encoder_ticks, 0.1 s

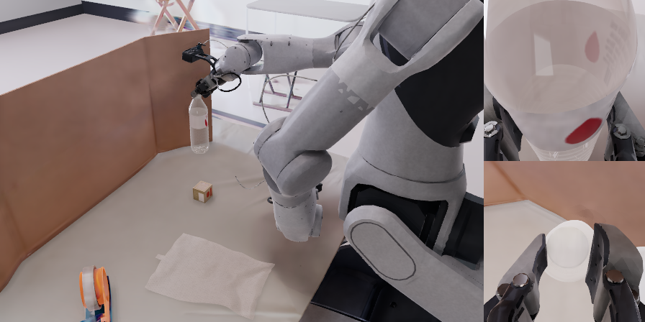R joints -40 -89 51 -39 -60 22 36, 708 -108 229, 76 1 -65, 1 -100 0, 31. L joints 59 -72 23 -60 40 8 48, 281 -45 99, 39 -91 -14, -92 -40 0, 69. Camera -118 891 779, 46 -71 -53, -84 -54 0
1597,1041,2632,1599,1361,2301,2461,31,2714,1231,2312,1367,2503,2143,2594,69

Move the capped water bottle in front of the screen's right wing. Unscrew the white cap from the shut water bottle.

1618,1021,2639,1663,1366,2282,2424,0,2714,1231,2312,1367,2503,2143,2594,29
